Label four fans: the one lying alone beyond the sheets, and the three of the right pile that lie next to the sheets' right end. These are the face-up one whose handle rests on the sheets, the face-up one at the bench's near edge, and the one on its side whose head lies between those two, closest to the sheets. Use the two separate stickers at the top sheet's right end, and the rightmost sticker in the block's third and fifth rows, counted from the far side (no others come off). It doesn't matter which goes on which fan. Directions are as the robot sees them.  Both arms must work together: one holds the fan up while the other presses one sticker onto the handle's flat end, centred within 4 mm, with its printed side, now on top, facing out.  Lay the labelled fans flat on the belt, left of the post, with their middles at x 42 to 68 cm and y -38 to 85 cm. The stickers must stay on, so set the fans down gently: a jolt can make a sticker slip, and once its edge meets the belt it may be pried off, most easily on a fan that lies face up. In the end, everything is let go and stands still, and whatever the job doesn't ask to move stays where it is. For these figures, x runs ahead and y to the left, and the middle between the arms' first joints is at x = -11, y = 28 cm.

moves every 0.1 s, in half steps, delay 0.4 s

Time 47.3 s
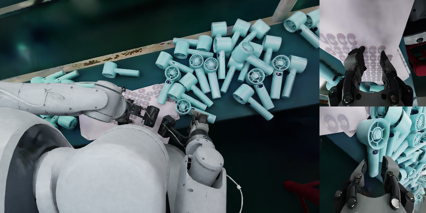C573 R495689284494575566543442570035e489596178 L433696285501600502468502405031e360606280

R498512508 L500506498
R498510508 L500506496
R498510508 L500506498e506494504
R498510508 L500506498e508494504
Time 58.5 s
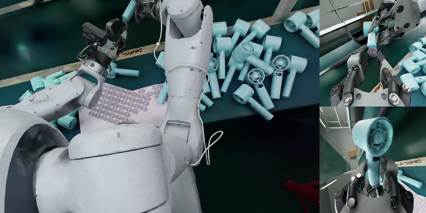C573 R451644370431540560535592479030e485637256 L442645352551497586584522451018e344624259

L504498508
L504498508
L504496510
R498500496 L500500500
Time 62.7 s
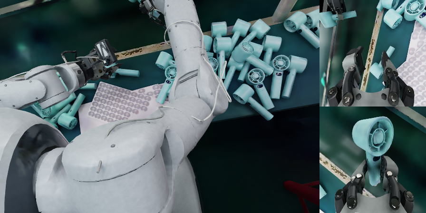C573 R451673392448569549567498574030e498622281 L430664329549566557535545418036e325607272

R502524508517478473490 L500526494489512516500
R504524506517478473490 L498526498491512518500
R504524504517478473490 L500528496493512518500
R504524506519478473490 L500530496491512518500
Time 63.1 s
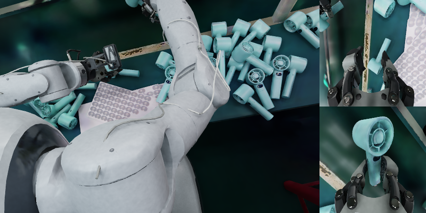C573 R451677394453572551554478581030e498620284 L428669327544575549522543413036e327605274

R502524504519478473490 L500530498491514518500
R504526502517478473490 L500528504493514516500
R502524500513482480490 L500526502493514516500
R504520500510488486490 L500524502492514514500
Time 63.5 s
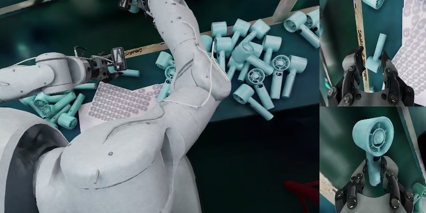C573 R451682395458574553535459584030e499618286 L428675326538584539510539408036e331604278

R502514500506492490490 L502516502496510510500
R502512502504496494490 L502514502496508508500
R500512502 L502514500496510508500
R498512500 L502512502496510508500
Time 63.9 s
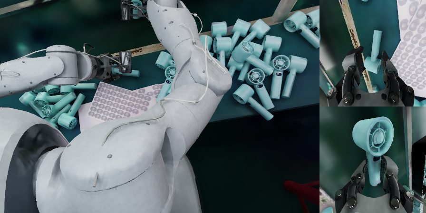C573 R451687395463574556514445582030e499617287 L427681327531591529494532406036e337602281

R496512500 L502512500498508506500
R496510502 L504512500
R496506500 L502510498
R496504500 L502506498
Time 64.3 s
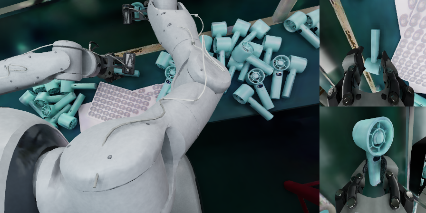C573 R451689396464574557512443582030e498617287 L427683327527593526488530405036e341601283

L504504496
L502504496
R496498500 L502504494
R496498500 L502504494
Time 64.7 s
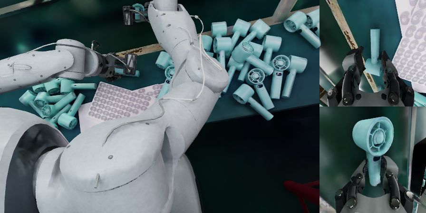C573 R451691396464574557512443582030e497617288 L427684328526593525485530406036e342601283

L502502496
hold
hold
hold
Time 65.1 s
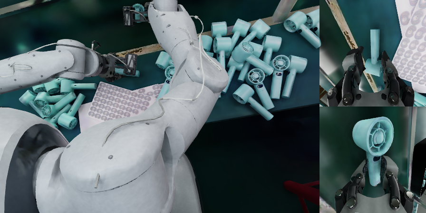C573 R451691396464574557512443582030e497617288 L427685328526593525485529406036e342601283

R500502500 L500506500
L500510500
L496512502
R502504500 L496512504
R502504500 L496514504
L496512502
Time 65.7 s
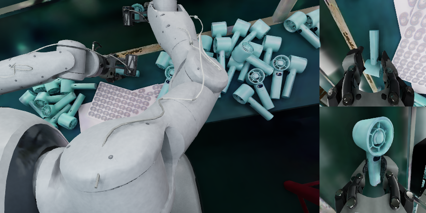C573 R451691396464574557511443581030e497617288 L427685328527593525485529406036e343601283

R500502500498500500490 L496512502
R500504500 L496512504
L496512502
R500502500 L496512502
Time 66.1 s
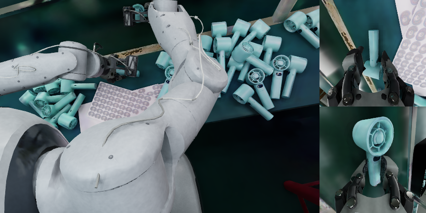C573 R451691396464574557512443582030e497617288 L427688328527593525485529406036e343602283

R500504500 L498514502
L496512504498500502500
L496512504
R500502502 L498512506
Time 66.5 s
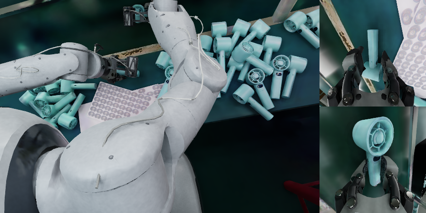C573 R451692396464575556512444582030e497617288 L427690328527593525485529406036e344602282

L498512504
R500502500 L498512502
R500502500 L498512504
R500504500 L496510504
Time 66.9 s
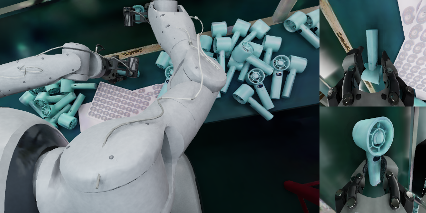C573 R451692396464575556512444582030e496617288 L426692329526594524484529405036e345603282

R500504500 L496512504
R500504500 L498514504
L498512504
R500504500 L498510504
